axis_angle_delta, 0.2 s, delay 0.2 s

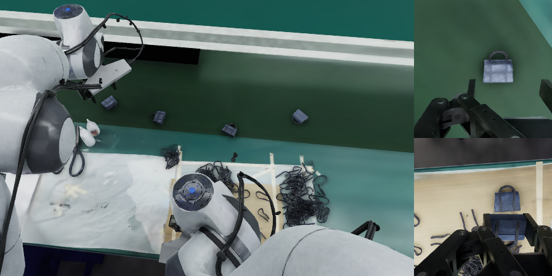R 237 2 105, 1 -2 -100, 8 100 -2, 41. L 662 369 69, 0 2 -100, -76 65 1, 75. Camera 63 -36 966, 46 5 -89, 10 -99 0

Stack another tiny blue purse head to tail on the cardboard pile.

right position: 0.8 1.7 -4.7; rotation: 0.14 0.19 0.97 4.3; gripper: 0.1
left position: 1.0 -0.3 -1.8; rotation: -0.78 -0.15 0.60 1.3; gripper: 7.6
